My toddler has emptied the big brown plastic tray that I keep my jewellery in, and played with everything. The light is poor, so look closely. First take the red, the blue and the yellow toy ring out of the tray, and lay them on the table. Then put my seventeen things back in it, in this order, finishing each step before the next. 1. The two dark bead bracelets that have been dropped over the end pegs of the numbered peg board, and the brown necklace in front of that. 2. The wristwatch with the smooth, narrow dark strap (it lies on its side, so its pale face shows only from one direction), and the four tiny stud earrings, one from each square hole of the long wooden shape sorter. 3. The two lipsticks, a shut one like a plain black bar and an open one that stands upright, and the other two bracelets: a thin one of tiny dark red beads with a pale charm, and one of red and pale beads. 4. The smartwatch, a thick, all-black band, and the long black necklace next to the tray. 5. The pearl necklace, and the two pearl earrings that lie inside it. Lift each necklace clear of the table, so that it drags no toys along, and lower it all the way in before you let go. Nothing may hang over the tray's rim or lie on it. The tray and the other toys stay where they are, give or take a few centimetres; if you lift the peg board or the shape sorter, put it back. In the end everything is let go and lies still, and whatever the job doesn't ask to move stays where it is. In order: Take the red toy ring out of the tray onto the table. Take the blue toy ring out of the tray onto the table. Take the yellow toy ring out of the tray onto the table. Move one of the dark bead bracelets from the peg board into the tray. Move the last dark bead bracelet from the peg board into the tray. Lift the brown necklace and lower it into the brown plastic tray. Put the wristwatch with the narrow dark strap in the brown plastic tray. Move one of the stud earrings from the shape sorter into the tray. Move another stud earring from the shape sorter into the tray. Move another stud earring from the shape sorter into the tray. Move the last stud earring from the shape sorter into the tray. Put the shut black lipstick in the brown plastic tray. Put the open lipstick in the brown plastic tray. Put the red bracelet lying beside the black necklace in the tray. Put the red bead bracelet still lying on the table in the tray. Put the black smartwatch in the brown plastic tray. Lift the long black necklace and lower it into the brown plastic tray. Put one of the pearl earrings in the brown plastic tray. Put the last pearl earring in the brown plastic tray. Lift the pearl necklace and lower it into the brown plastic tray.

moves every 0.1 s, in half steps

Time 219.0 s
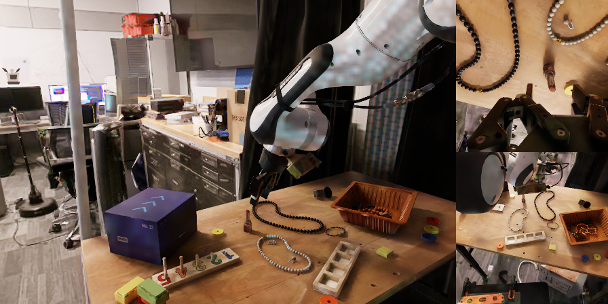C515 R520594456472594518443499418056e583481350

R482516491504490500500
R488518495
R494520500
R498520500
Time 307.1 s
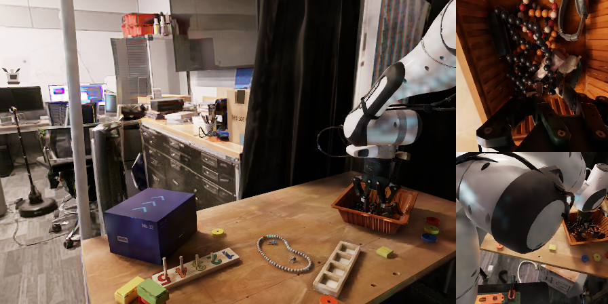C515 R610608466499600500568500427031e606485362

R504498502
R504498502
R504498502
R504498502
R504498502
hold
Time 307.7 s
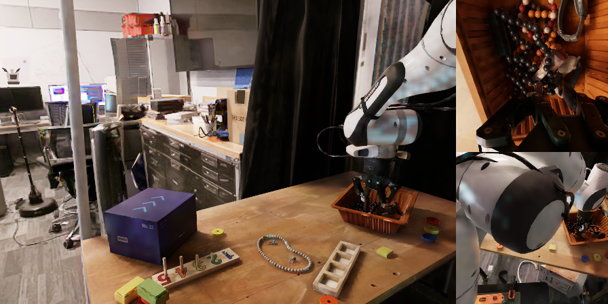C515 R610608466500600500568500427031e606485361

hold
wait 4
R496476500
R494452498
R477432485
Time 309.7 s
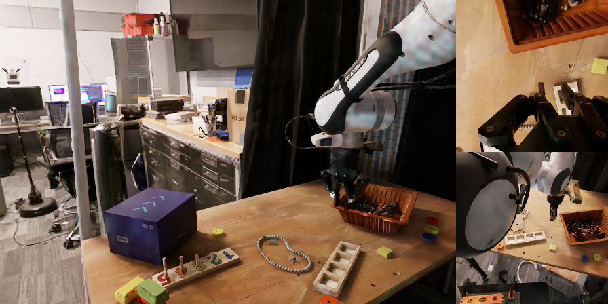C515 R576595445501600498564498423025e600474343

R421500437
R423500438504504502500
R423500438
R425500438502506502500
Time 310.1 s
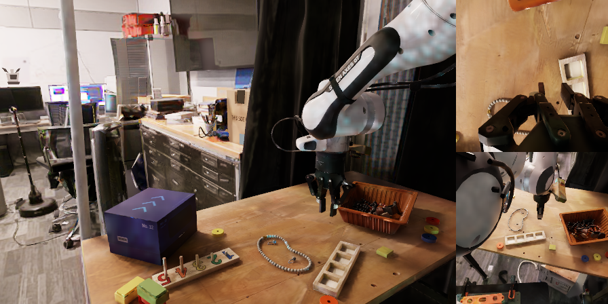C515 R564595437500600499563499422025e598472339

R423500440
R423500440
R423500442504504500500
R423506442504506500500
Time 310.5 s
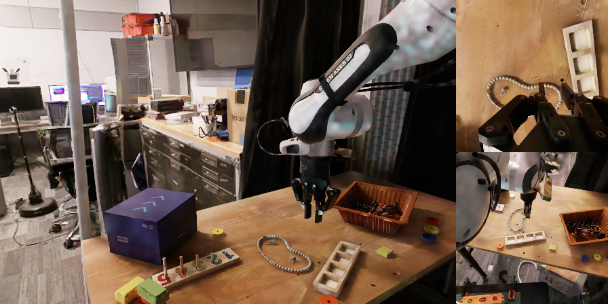C515 R551595428500600499561499421025e597471336

R429512446504506500500
R450514459
R466526470
R477534481
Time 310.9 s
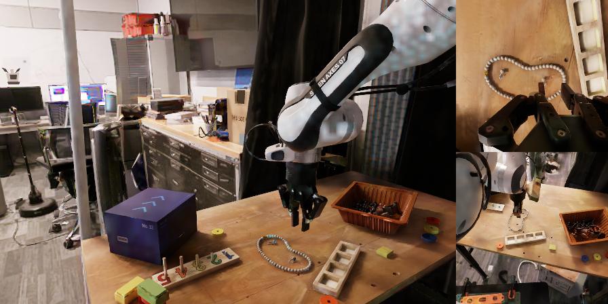C515 R543597422501600499559499419025e595471334

R481538485
R481540487
R484534493
R488532497
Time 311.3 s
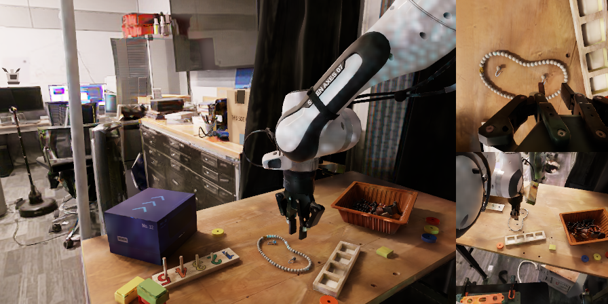C515 R541601420501600500559499419025e594472335

R492528500
R492528502
R492530500
R492530500
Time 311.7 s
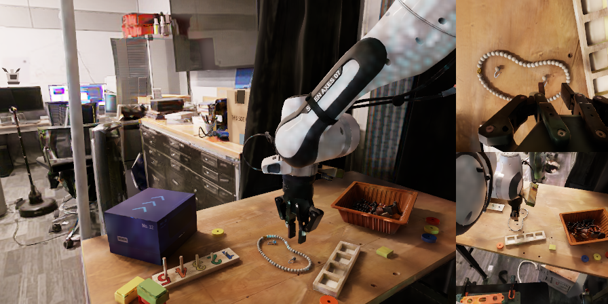C515 R541604420501600500559499419025e593472337

R492532500
R494526500
R494520500
R494514500
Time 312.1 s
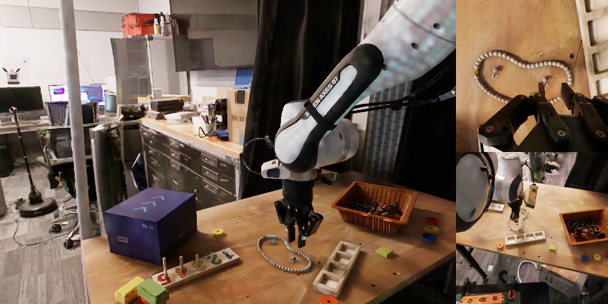C515 R540606420501600500559499419025e592473338

R494510502
R494508502
R496508500
R498506500
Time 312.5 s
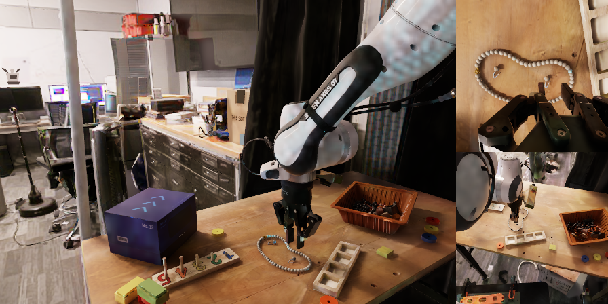C515 R539607420500600500559500419025e592473338

R500504500
hold
hold
R504498502
R504498502
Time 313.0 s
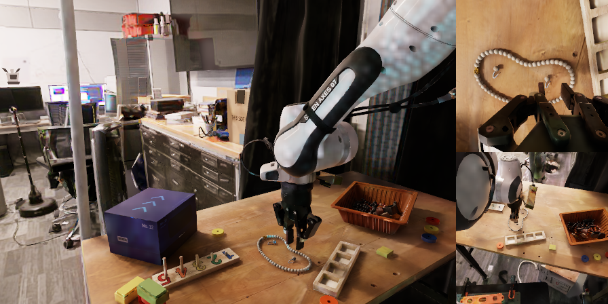C515 R539607420500600500559500419025e592473339

hold
hold
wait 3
R500512502
R500526502
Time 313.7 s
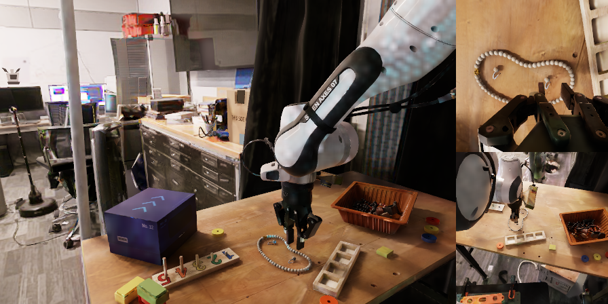C515 R540608420500600500559500419025e592474339

R500528502
R502534504
R502534504
R502526504
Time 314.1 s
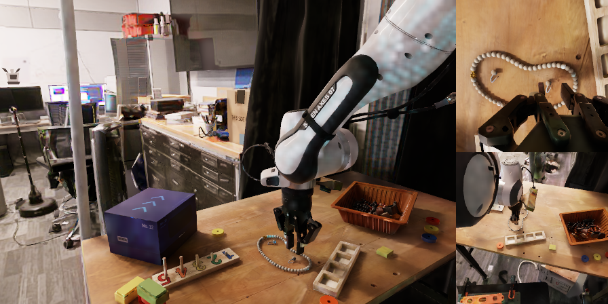C515 R540612420500600500559500419025e591475341

R502524504
R500522504
R500518504
R500518502
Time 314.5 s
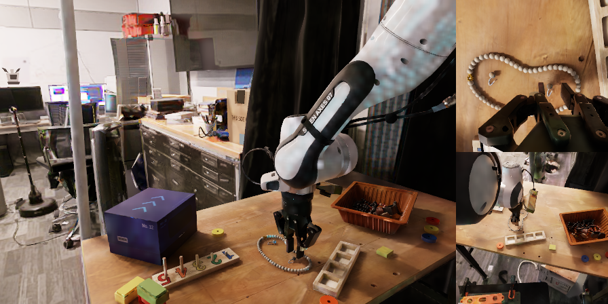C515 R540614420500600500559500419025e590476342

R500518502
R500518502
R500518502
R500516502
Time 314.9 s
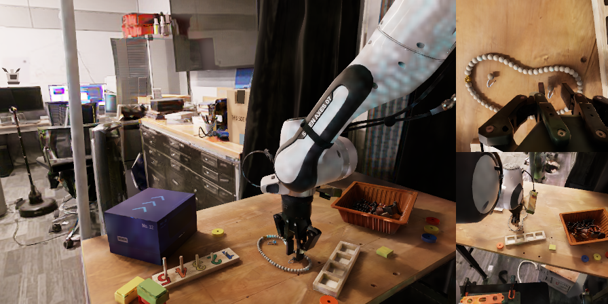C515 R540616420500600500559500419025e589476343

R502514502
R502510502
R502506502
R502506502
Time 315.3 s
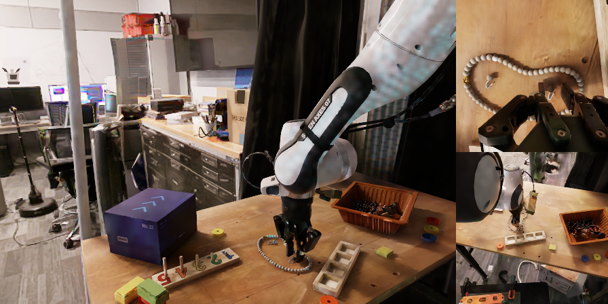C515 R540617420500600500559500419025e589477344

R502504502
R502504502500500500475
R502504502500500500475
R500502502500500500477
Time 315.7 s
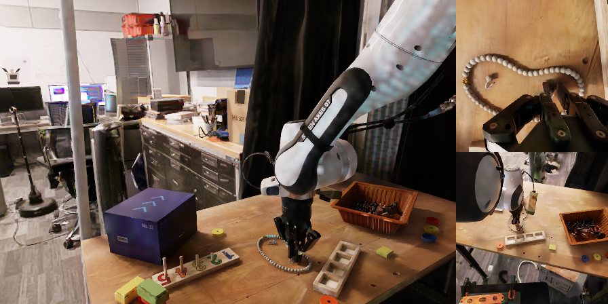C515 R540617420500600500559500419011e589477344

R500502502500500500487
R500500502500500500492
R500500502500500500492
R500500502500500500492
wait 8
R498476500
R498450500
R500410500
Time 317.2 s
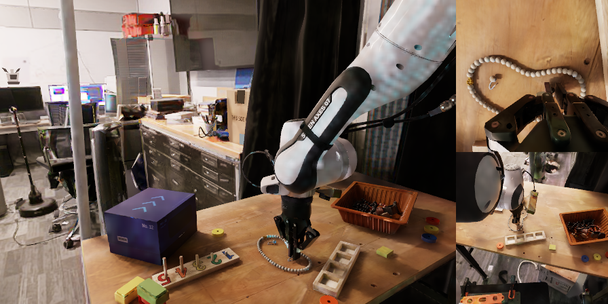C515 R539615421500600501559501419008e590476343

R506374496
R522366503
R535374510
R555408523
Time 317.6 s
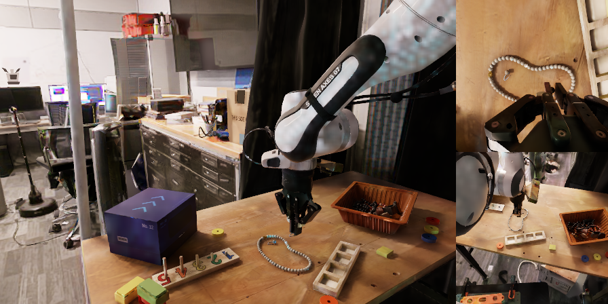C515 R542599425500600502559501419008e594472337

R568440534
R576468542
R580484547494500502492
R575492548494500502492
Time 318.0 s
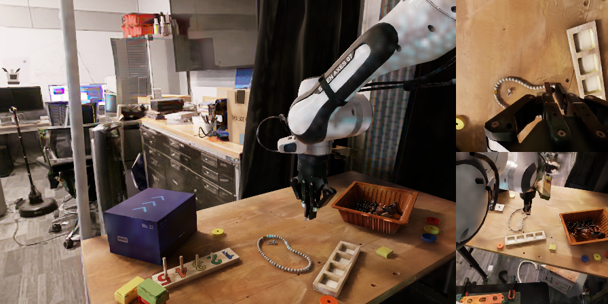C515 R553594432501600503559502419008e597471336

R571496552494500502492
R567498554494500502492
R565498556494500502492
R563498556494500504492
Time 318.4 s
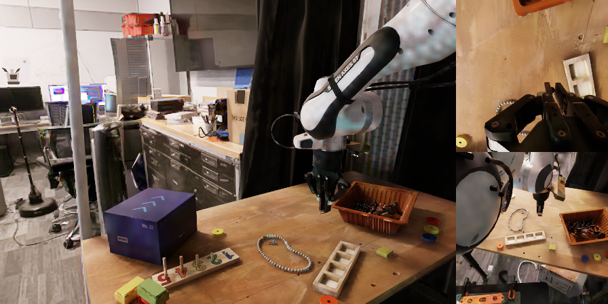C515 R566594441502600503559501419008e598473340

R563496556494500504492
R563496556494500504492
R563496558494500504492
R563496558494500504492
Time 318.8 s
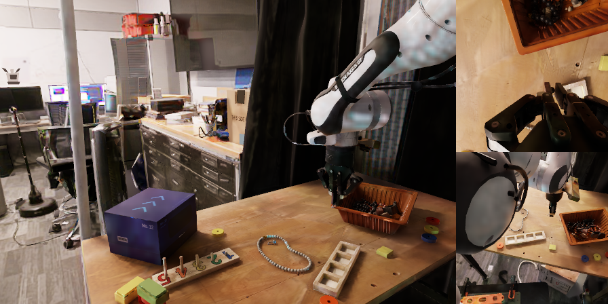C515 R577594450502600502559501419008e599475345

R563498560494500504492
R563498560494500504492
R563500560494500506492
R559514559494500506492
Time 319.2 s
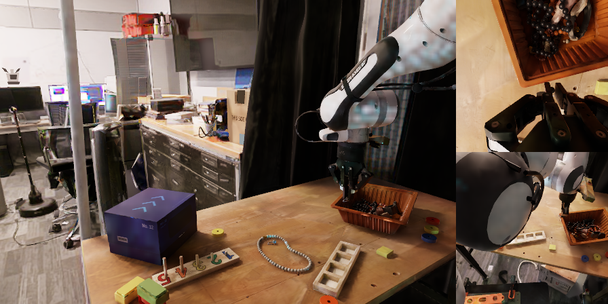C515 R588594459502600502559500419008e601478351

R555528557496502506492
R534524538496502506492
R519538527496500506492
R505544518496500506492
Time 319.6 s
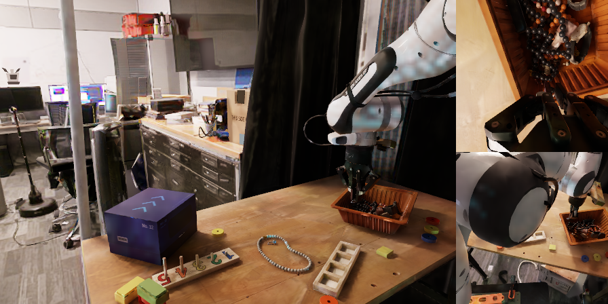C515 R596599465502600501559499419008e601482357

R499546516
R497536514
R495532512
R494526508
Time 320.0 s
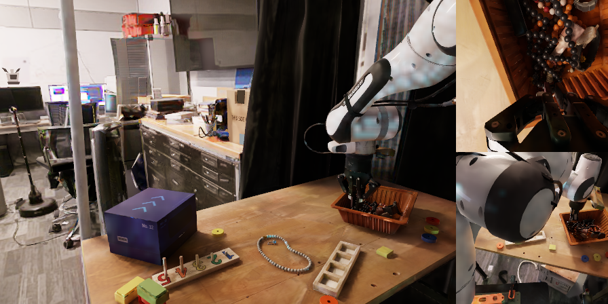C515 R597605466502600500559498419008e601485361

R492522506
R492520506
R492514504
R490512503
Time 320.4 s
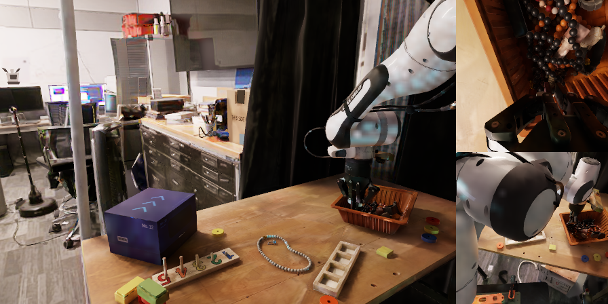C515 R597609467503600500559498419008e601486362

R490512503500500506492
R490514503500500506492
R490514501500502506492
R490510501500502506492
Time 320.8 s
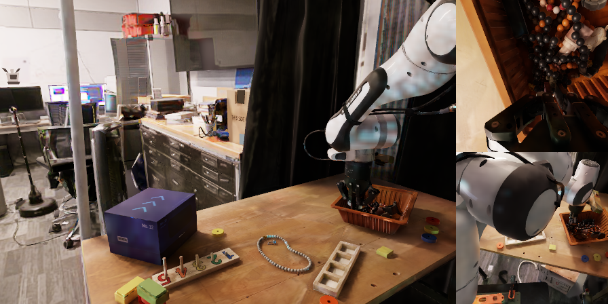C515 R597611467503600500559498420008e600487363

R488506501502502506492
R488502501500502506514
R488502501500502506512
R488502501500502506512
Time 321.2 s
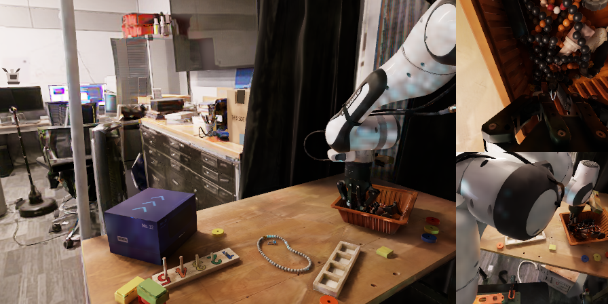C515 R597611467503600500559498419018e600487364

R488500501500502506500
R490500501500500506500
R494500502
hold
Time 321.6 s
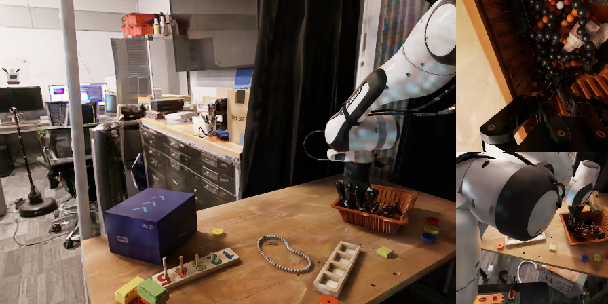C515 R596611467500600500559499419020e601487364

hold
hold
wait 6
R498474498
R498448498
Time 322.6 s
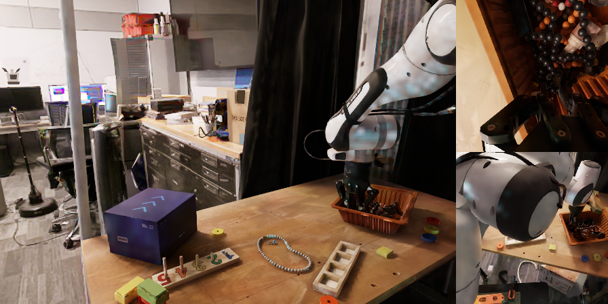C515 R596611468500600500559500419020e601487363

R486422491
R475402481
R452410467498508498505
R434426456498514498505
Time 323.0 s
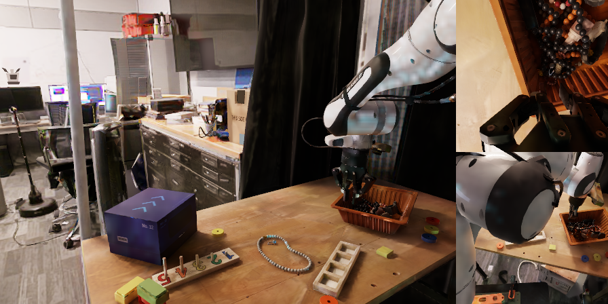C515 R592600468498600501559502419024e601484360

R419454447498518496500
R415478441498518496500
R415492435498518494500
R421496436498518494500
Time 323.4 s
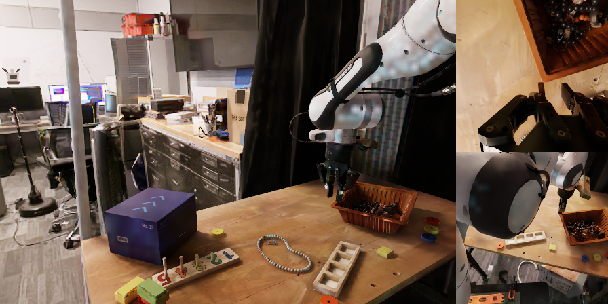C515 R577596463497600500553501415025e598481356

R423494438500518494500
R425492442500518494500
R425492444502518494500
R425492446502518494500
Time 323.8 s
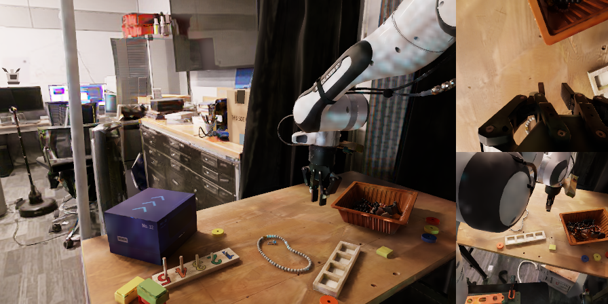C515 R563596456497600498546500411025e594480353

R425492448504518494500
R425492448504518494500
R427492450504518494500
R427494450504516494500
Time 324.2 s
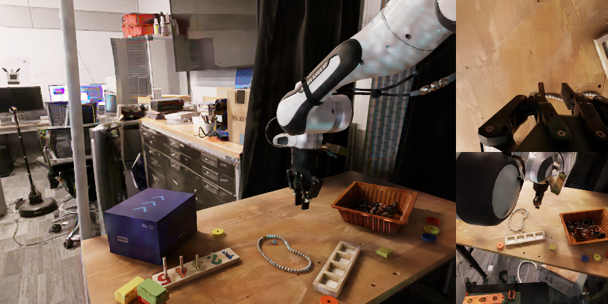C515 R549596451497600498539499408025e591480351

R427496452504518494500
R427498452504518492500
R434510456504518492500
R446520463504516494500
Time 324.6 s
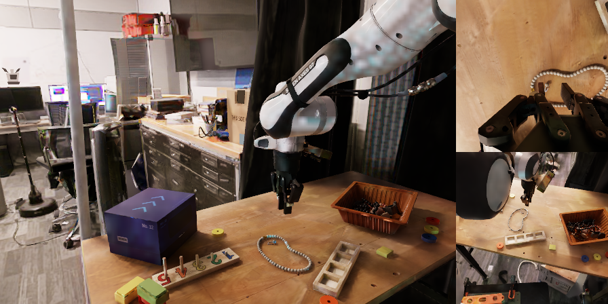C515 R536596444498600498533499406025e588480350

R462526472504514494500
R479536483504510494500
R491540489504508494500
R498540494504506494500
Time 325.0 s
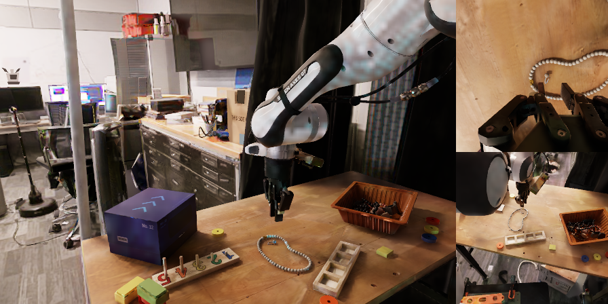C515 R531600442498600498529498404025e585481350

R500534494506504494500
R500528494506504494500
R500524492506502494500
R500520492504502494500
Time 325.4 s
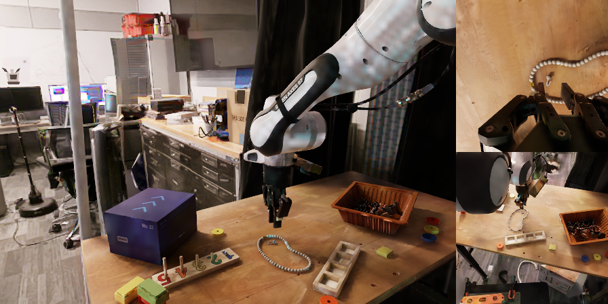C515 R530605441498600498529499404025e584482352

R504518492504502494500
R504520494504504496500
R506514496504504496500
R506510494504504496500
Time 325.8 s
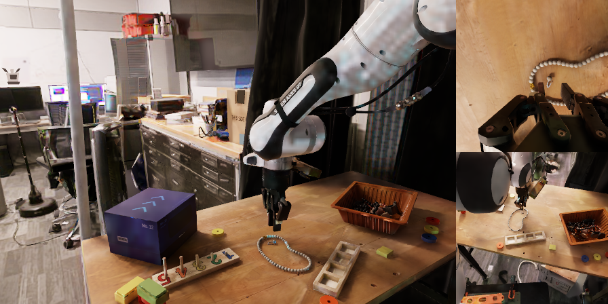C515 R530607441498600498529498404025e584483352

R506506494504502496500
R506502494504502496500
R506502494504502496500
R506502494504502496500
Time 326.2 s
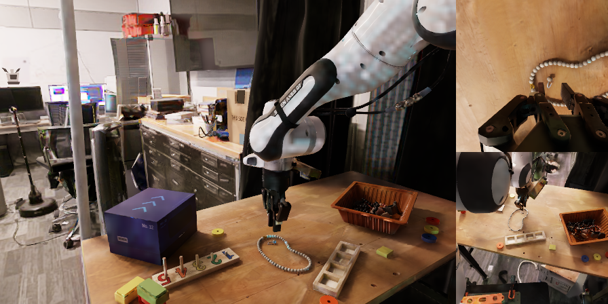C515 R530607441498600498529499404025e583483353

R506502494504502496500
R504500494
R504496494
R504494496
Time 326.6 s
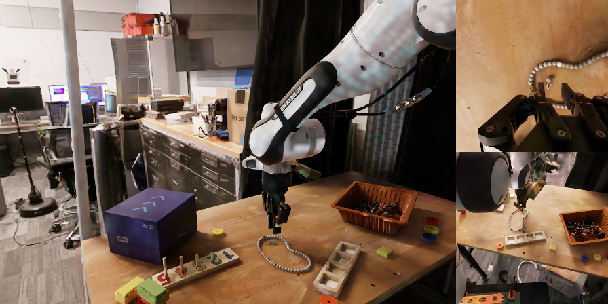C515 R530608441500600500528500404025e583483352

R506492498
R506494500
R504496500
hold
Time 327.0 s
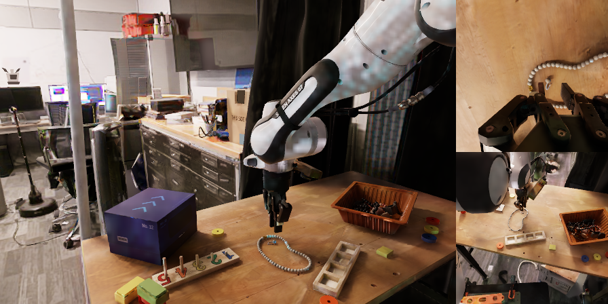C515 R531607441500600500528500404025e584482352

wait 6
R500516502
R498528500500502500500
R498530502
R496534504
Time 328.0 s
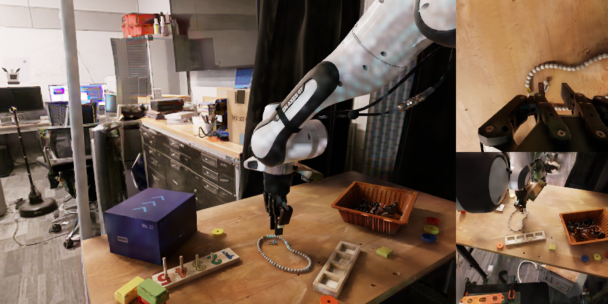C515 R531609440500600500528500404025e583483352

R494536506500504500500
R494530506
R494528506
R494526506
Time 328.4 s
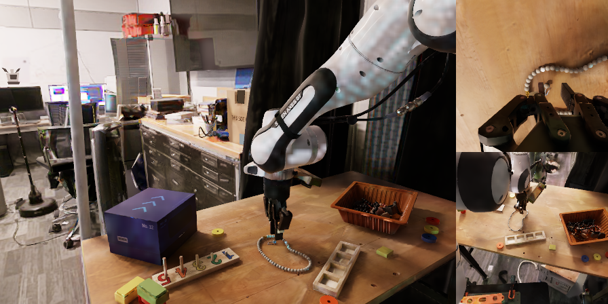C515 R531613440500600500527500404025e582484353

R494522506
R496522506
R496522506
R496522506
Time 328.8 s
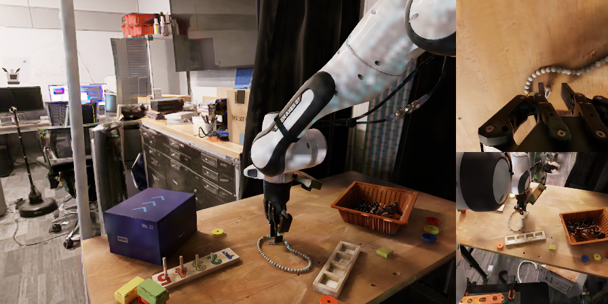C515 R531615440500600500527500404025e582485354

R494522506
R494520506
R494516506
R494514506
